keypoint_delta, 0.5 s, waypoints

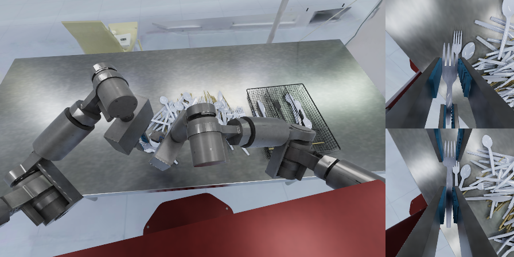R -103 533 233, -38 91 16, 42 1 91, 9. L -172 550 264, 0 100 0, 39 0 92, 24. Base. Head -11 60. Camera 657, -1 86 51, 100 1 0

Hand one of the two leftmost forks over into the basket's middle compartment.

R518498496503499512496499495 L493496507506500512496500490 B500500500 E501500
